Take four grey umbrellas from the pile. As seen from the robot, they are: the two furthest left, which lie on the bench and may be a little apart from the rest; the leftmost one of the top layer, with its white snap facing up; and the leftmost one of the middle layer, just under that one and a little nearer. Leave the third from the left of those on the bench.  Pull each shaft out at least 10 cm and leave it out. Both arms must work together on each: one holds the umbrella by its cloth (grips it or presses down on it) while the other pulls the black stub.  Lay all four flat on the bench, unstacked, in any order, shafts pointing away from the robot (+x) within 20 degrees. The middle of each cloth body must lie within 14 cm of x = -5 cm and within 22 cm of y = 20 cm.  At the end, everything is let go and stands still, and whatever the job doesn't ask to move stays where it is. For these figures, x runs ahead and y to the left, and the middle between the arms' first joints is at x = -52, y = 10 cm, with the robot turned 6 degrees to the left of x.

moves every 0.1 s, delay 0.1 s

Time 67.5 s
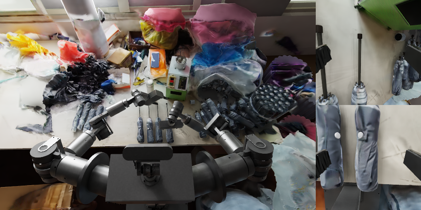C560 R511832386499598521600500507097e581798366 L498830444561576522576436509096e389780376

hold
hold
hold
hold
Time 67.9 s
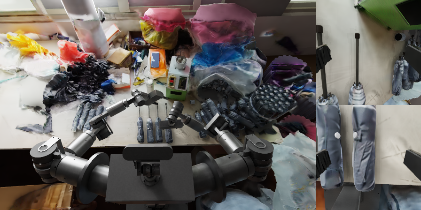C560 R511832386499598521600500507097e581798366 L498830444561576522576436509096e389780376

done
